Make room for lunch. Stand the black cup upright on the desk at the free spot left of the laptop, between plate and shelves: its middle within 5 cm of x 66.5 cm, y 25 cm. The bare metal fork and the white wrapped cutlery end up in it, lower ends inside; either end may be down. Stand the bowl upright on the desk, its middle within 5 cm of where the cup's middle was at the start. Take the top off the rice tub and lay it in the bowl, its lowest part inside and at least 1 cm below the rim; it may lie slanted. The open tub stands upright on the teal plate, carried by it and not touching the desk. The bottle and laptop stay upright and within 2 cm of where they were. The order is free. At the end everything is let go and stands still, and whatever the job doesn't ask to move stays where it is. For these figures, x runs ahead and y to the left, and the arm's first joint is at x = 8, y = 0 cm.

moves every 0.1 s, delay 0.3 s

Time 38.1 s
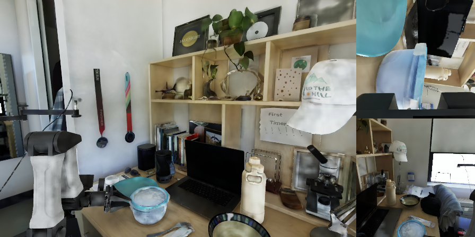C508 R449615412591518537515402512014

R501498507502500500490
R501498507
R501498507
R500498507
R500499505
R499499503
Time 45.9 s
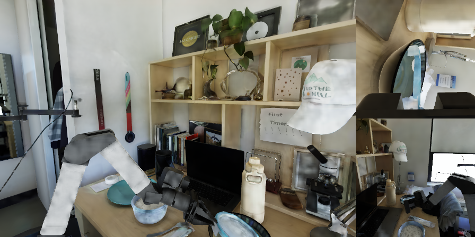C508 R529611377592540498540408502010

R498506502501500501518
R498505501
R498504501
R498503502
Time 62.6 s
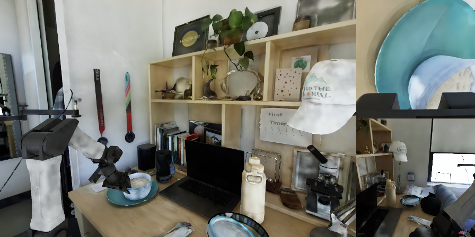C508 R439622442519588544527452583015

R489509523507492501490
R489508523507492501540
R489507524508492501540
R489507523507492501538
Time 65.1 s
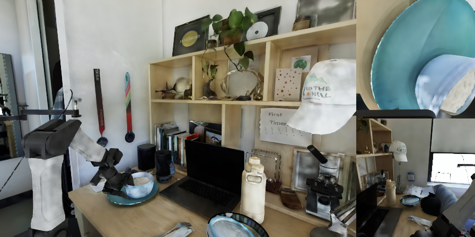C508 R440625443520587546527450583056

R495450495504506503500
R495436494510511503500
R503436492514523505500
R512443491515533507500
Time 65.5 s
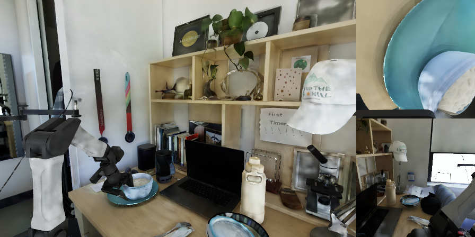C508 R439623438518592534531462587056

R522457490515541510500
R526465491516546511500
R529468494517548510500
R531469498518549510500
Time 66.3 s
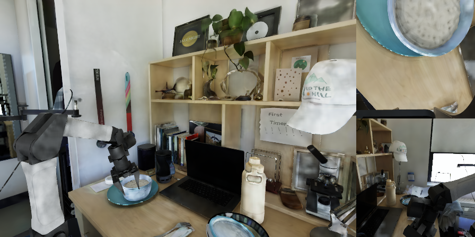C508 R450606415521597516590475535056

R544490508515550505495
R547492509515550504507
R552496510514550502500
R554498509513549501500
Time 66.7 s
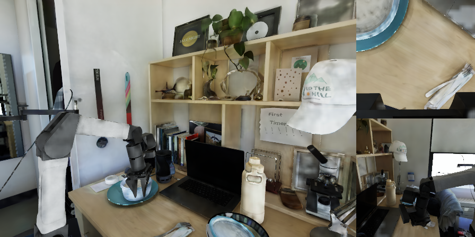C508 R460605405515599504597486478038

R558500511512546500500
R560501512511543498500
R556500515511534495500
R552500517511527493500
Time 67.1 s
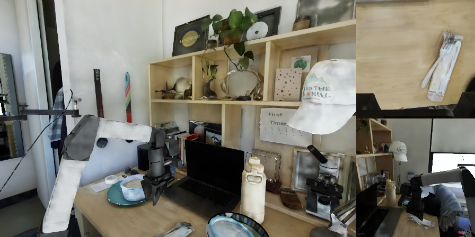C508 R472608398504600496570494429040

R543497520511517491500
R538495523511510489500
R532494524510504488500
R529493525510500487500
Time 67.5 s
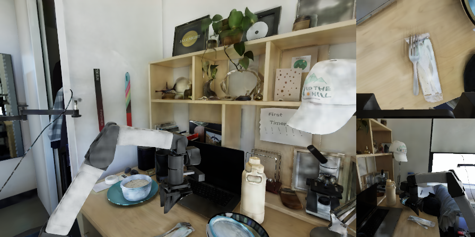C508 R483611394497600493539495408040

R528493526510497486500
R529494526511496486500
R529494526511496485500
R530494526511496485500
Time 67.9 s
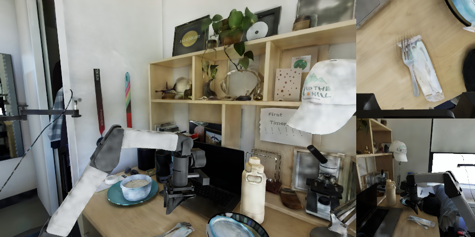C508 R485611394494600493528495404040

R528495523510496486500
R526496519508497487500
R520498515506497490500
R515499511504498492500
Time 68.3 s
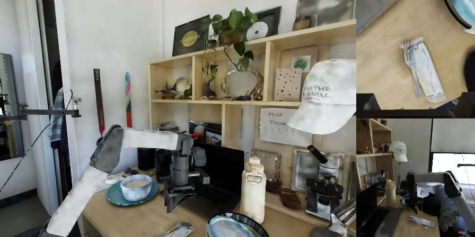C508 R487610395496600496527498404040

R511499507503498494500
R507499503502499496500
R504499501
hold
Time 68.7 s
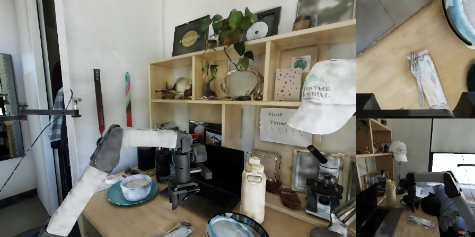C508 R491610399503600501529500404040

R498498498
R498498498
R497499498
R498498498
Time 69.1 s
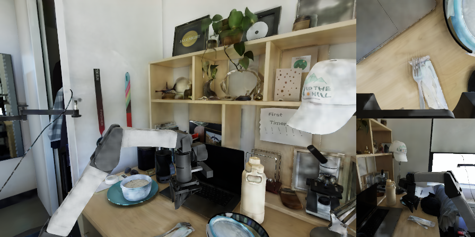C508 R493610400506600503530501405040

R498499498
R498499498
R498499498
R497499498
R497500499
R497501499
R498502499
R499502499
hold
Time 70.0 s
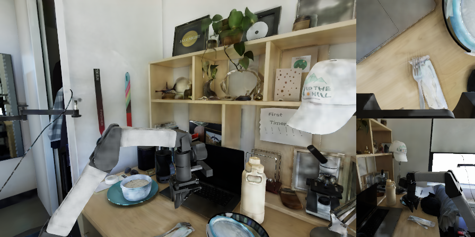C508 R493609400507600503530501405040

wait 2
R505513500498496502500
R510524500497491504500
R519541503497489506500
R526555507496489507500
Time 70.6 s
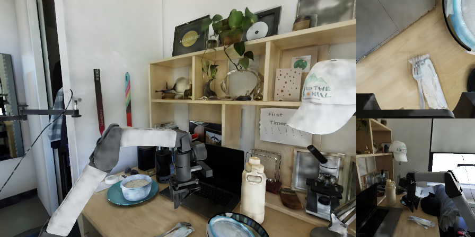C508 R493609400506600503530501405040

R524552507497491505500
R518542506499493502500
R513529504500496499500
R512523505501497497500
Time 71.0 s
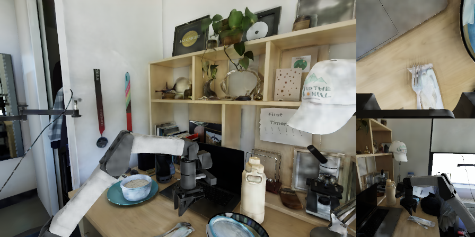C508 R496620401499600500538500408040

R507526503500498499500
R501531499499499502500
R500526499
R501521500
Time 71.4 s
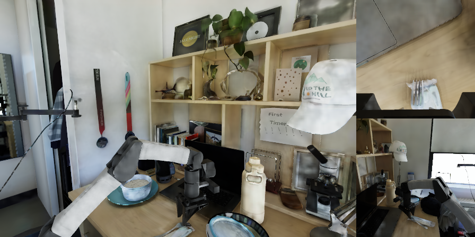C508 R499628401499600499542500409040

R503516501
R503514501
R502514500
R501514500
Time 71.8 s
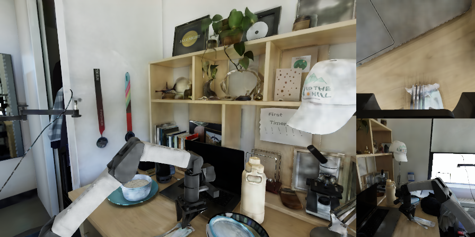C508 R498631401497600499542500409040

R501512500
R500508500
R500506500
R500506500
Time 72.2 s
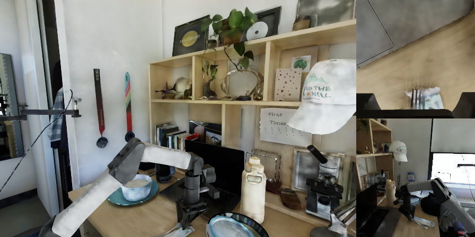C508 R499633401498600499542500409040

R500506500
R500505500
R500505500
R500505500
R500505500
R500505500
R500505500
R500505500
R500505500500500501460
R500505500500500501460
R499505503501501501473
R499505504501501501482
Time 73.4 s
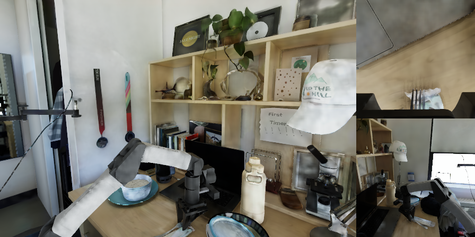C508 R499633401498600498543499410034

R499505504501501501482
R499505504501501501482
R496492503501499501490
R493479501502497502490
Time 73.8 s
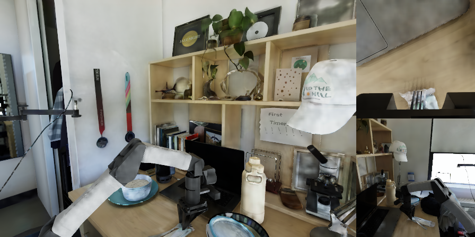C508 R500633400498600497543498410019

R497459509505495496490
R503441517509494491490
R500424534515491484490
R495408549520488477490
R483402560523485474490
R474408566524483474490
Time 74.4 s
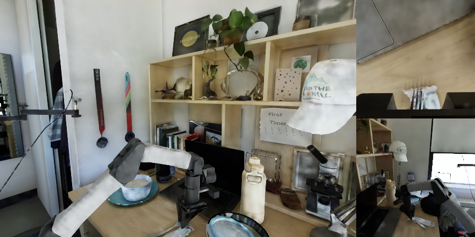C508 R499631401497600499546500411019

R470420567524483476490
R470429565524483478490
R471431563524484478490
R472427562525484477490
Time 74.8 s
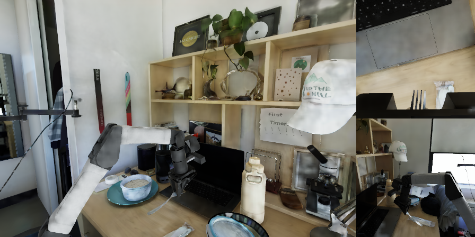C508 R493608419518596519561505421019

R470422562526484476490
R469419562527484476490
R468424555525485479490
R468429549522486481490
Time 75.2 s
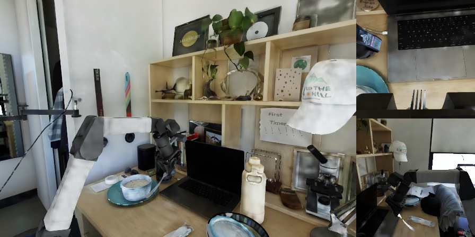C508 R483594439528586541576506435019

R476442534518489485490
R482450522514492488490
R489456510512496491490
R492459504510498493490
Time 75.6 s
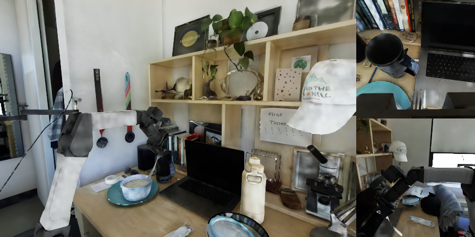C508 R473580459533571563587503451019

R493461499509499494490
R494463496508499495490
R495464495507500495490
R494465494507500496490
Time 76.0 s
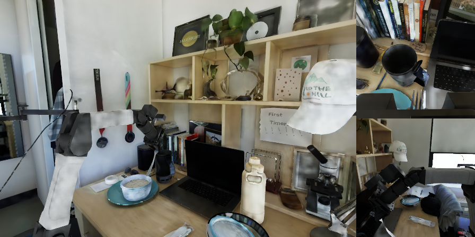C508 R470577465532566568590501456019

R494465494507500496490
R494465494507500496490
R494467495507500496490
R496475496505500497490
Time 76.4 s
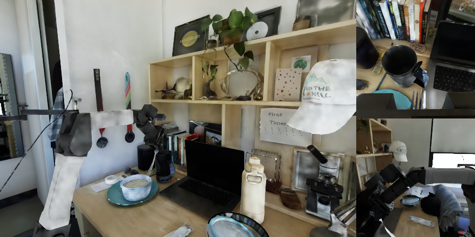C508 R470577465533565569590501456019

R498487499503500498490
R500498501
R501503502
R501504501
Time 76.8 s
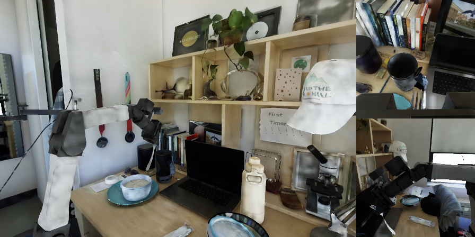C508 R469568463535560572590500457019

R501503501
R501503501
R501503501
R501503501
R501503501
R501503501
R501503501
R504487514507501497490
R507471526514502493490
R505452541522502489490
R501436550528501486490
R502436560529500486490
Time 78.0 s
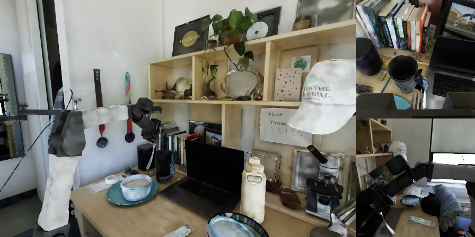C508 R469567464535558573590500457019

R505442565528500487490
R519458571527501489490
R530475573525502490490
R527511551516502494490
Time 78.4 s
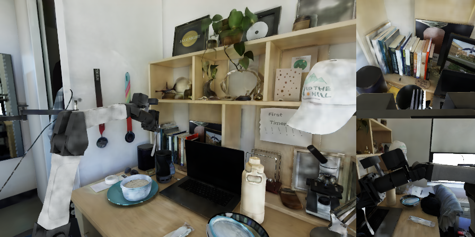C508 R468552481540534585591499458019

R518539529509502497490
R507559507501501501490
R503564500498501502490
R502557498497501502490
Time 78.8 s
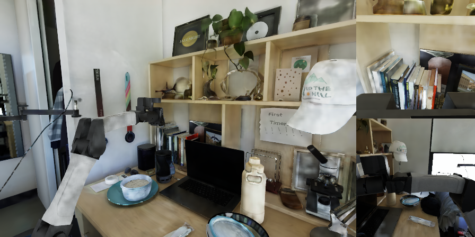C508 R474550503541512590591499459019

R502549499498501502490
R503537501499501501490
R504536503498501502490
R504537502497501502490
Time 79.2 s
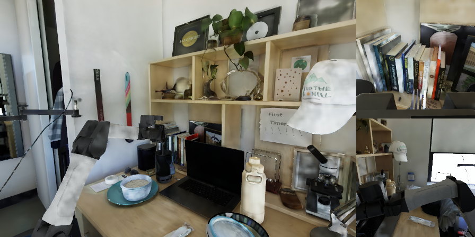C508 R474575503541521589591499458019

R504537501496501503490
R502529499497501502490
R502519498498501502490
R501511497499501501522
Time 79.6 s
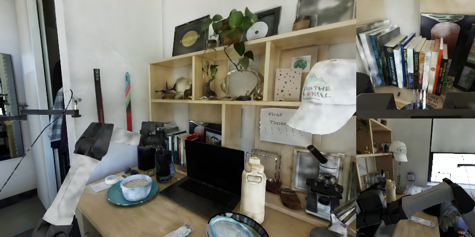C508 R475584504541522589591499458019

R502507497499501501522
R502507497499501501521
R502509496
R501509497
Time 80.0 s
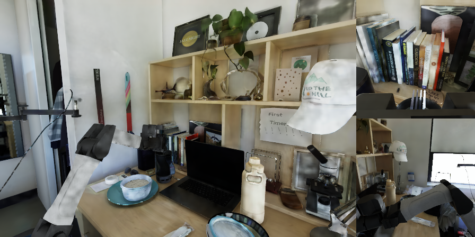C508 R475588505541523588591499458029

R500508497
R500505498
R500503499
R500502499
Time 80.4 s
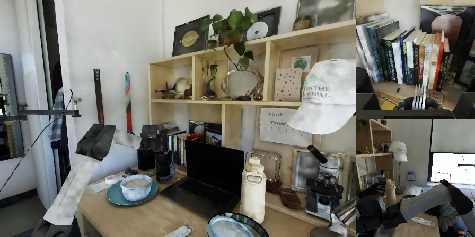C508 R475588504541523588591499458040

R500502499
R500502499
R500502499
R500502499
hold
R496499491494500503500
R491497483489500506500
R490484468486501508534
R490467455486502509534
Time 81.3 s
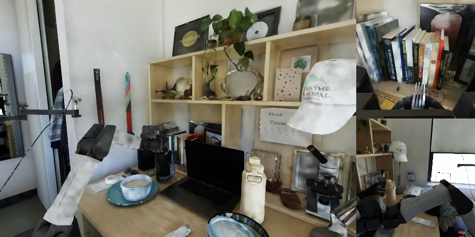C508 R475590504541525588591500458040

R494471433483504511523
R499478417481506512500
R502487407479508513500
R501499403476508515500
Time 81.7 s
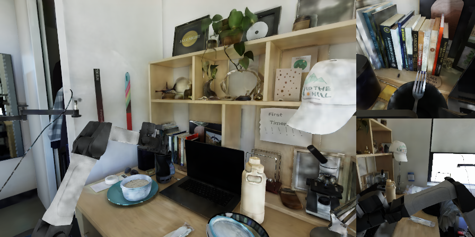C508 R472590496539540583590501457073

R497508405475506516500
R493511406475505517500
R493511407476505517500
R495508409477505517500
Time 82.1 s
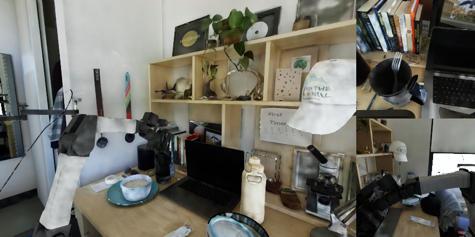C508 R477584469542558569585501447074

R499510412478505517500
R503511416479505517500
R509513422481506517500
R514517427482507517500
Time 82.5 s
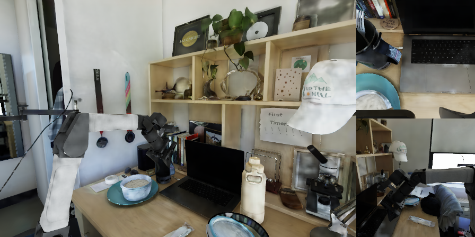C508 R479589441536580548578502438074

R519528433482508519500
R520535435481508520500
R522533444484507518500
R522527452487506514500
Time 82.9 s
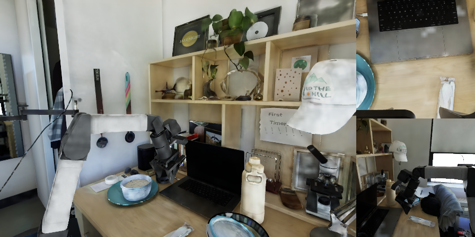C508 R484595415525593526570501428074

R519515466492504508500
R515507478495502504500
R510499490
R508494498
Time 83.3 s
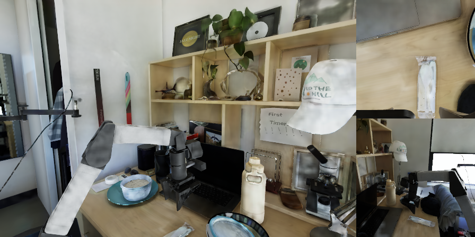C508 R491609396506600507560502420074

R506493502501498498500
R506494502501498497500
R507495502501498497500
R507495503501498497500
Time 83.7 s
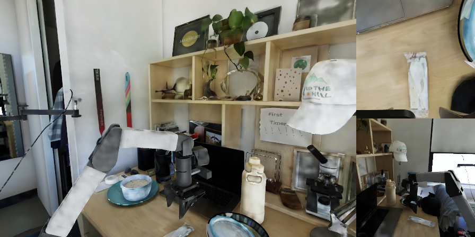C508 R493611392501600503558502419074

R507495503501498497500
R505497502
R502499501
hold
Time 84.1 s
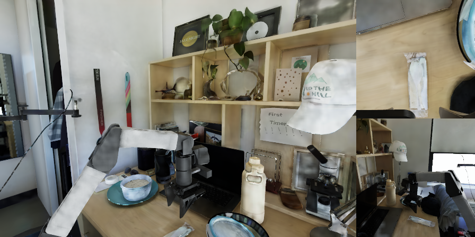C508 R493611392502600503559502419074

hold
R505514501499499500500
R509526502
R507543502497498503500
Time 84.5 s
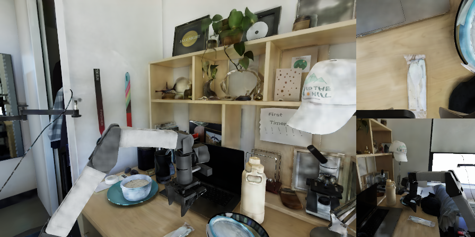C508 R494609392504600504560501420074

R501554500496498505500
R498550499496498506500
R498541499498499504500
R501529501
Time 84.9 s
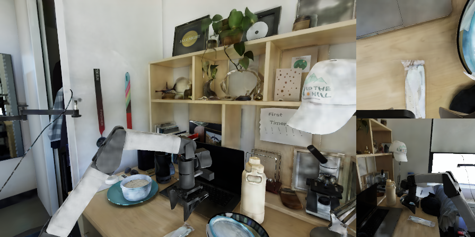C508 R497614393504600503560500420074

R501523501
R498522500500500500500
R494523498499500502500
R494518498
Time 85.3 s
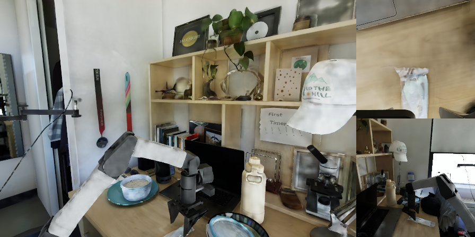C508 R496629392498600500561501421074

R494513498
R496507499
R496505499
R495505499
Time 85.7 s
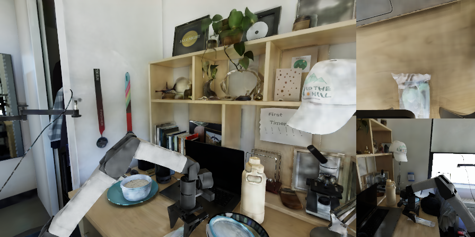C508 R496634392497600499561501421074

R495505499
R495504499
R497502500
hold
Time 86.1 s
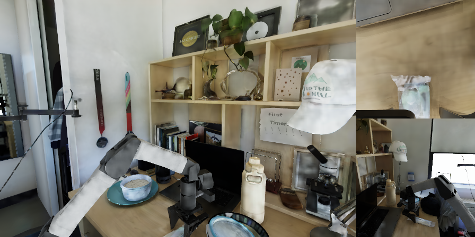C508 R496635392497600499561501421074

hold
hold
R499504500
R499507500
